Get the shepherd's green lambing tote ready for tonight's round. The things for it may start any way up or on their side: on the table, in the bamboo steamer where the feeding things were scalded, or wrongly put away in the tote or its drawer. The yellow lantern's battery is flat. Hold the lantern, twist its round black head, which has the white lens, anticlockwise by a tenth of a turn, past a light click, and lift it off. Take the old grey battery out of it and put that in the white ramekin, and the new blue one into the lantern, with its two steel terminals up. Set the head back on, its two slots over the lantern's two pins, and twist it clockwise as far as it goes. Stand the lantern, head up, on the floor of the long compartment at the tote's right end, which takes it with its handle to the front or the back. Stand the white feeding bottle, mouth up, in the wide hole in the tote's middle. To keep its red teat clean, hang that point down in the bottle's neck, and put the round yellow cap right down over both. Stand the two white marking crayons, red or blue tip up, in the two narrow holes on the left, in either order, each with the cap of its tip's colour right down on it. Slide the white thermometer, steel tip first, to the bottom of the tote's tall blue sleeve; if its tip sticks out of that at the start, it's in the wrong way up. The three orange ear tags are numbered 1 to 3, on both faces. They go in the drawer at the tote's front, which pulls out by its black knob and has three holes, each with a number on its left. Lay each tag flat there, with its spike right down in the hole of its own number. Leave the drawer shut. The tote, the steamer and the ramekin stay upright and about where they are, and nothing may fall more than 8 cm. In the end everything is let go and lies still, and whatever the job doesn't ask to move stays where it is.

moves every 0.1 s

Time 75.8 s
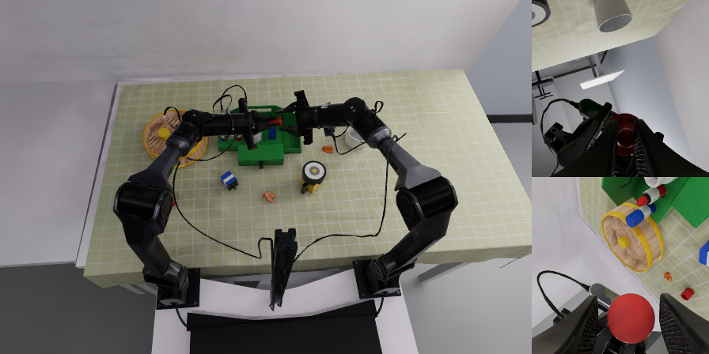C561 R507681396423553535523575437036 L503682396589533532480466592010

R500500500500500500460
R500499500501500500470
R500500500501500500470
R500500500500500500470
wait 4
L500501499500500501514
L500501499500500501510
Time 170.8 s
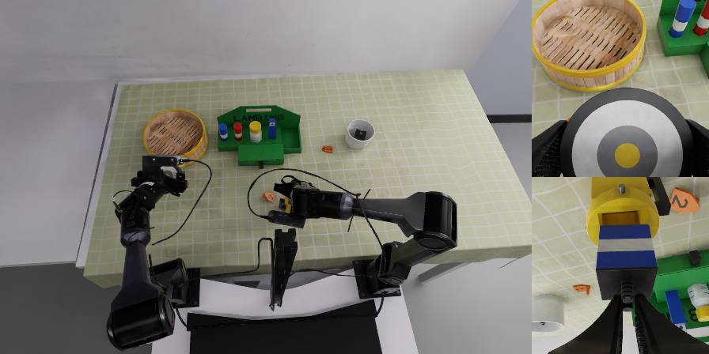C561 R522710358504582557402494516007 L429704366506567574600501491076

hold
hold
hold
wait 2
R500502500
R500505501
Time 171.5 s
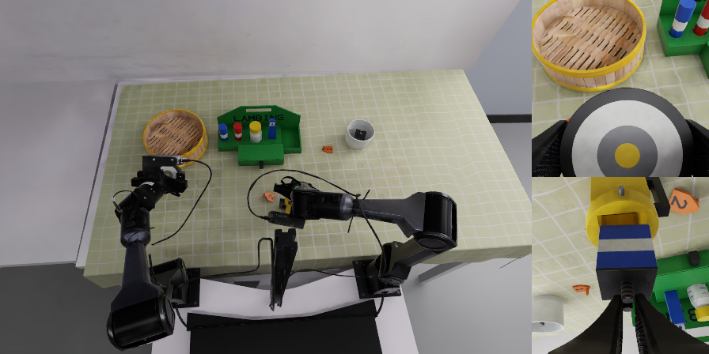C561 R521710358504582557401494516007 L429704366506567574600501491076

R500505500
R500507501
R500508501
R500508501
R502507498
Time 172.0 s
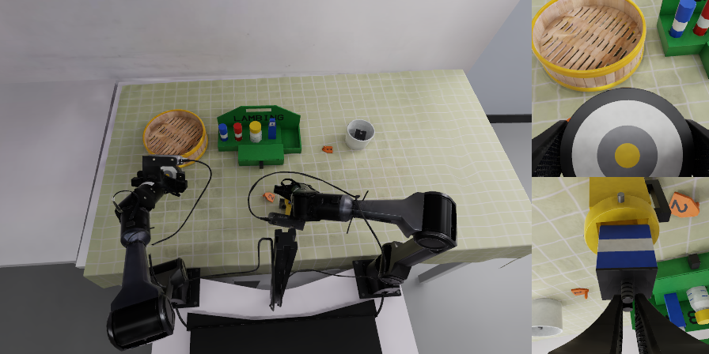C561 R521712358503582558402493516007 L429704366506567574600501491076

R504505496
R504504495
R501503499498501499493
R499503503495501497493
R498503504494501497493
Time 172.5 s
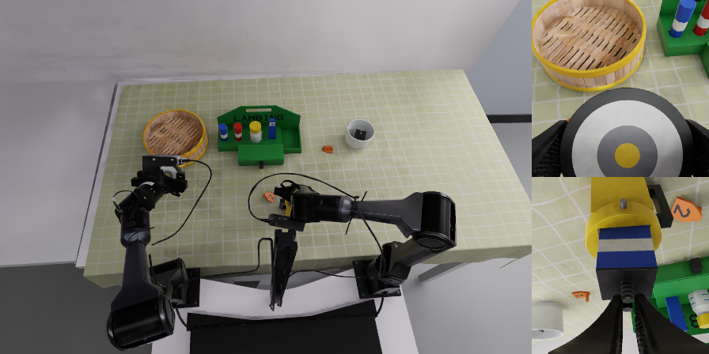C561 R521714357504582556401494516007 L429704366506567574600501491076

R498505504493500495493
R499507504492501495493
R499508503493501495493
R499509503495501497493
R500507501497501498493
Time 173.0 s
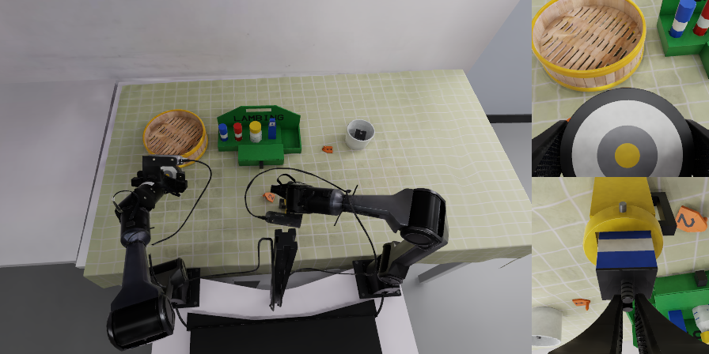C561 R520716359508586551401500516007 L429704366506567574600501491076

R500507501
R500509500
R501510500
R501512500
R502512501
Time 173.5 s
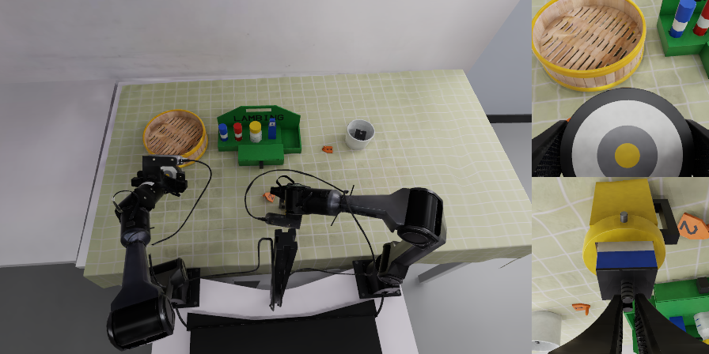C561 R520719358508586550401501516007 L429704366506567574600501491076

R502511501
R502511502
R502512502
R502511502
R502511502
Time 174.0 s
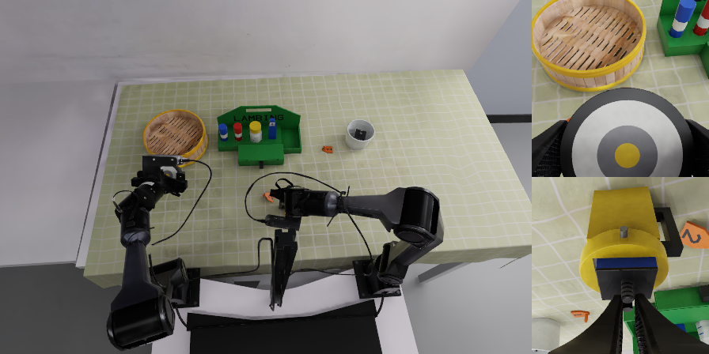C561 R520722358508586550401500516007 L429704366506567574600501491076

R502511502
R502511502
R503508501
R503505501
R503503501
